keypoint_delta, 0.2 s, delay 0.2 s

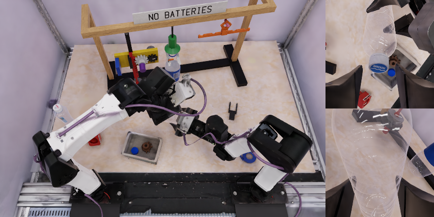R 17 842 435, -84 8 54, 44 -48 76, 59. L -30 721 391, 39 85 35, 41 18 -89, 49. Camera 960, -3 87 49, 100 4 0

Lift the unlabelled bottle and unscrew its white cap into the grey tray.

R500500500518480531482519469 L499508501492503503496504495
